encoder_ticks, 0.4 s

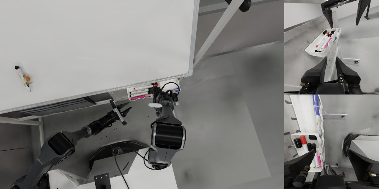R joints -20 102 -39 16 27 54, 264 -361 -132, 12 9 -99, -99 -1 -12, 99. L joints -56 150 -75 12 -53 16, 289 -201 -178, 38 -86 -33, -90 -27 -34, 25. Camera 115 -257 831, 22 -4 -98, -23 -97 -1
1822,3211,1601,2234,2360,2664,99,1411,3759,1197,2186,1446,2228,25

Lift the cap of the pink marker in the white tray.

1811,3236,1555,2244,2430,2674,99,1408,3735,1180,2188,1437,2230,25
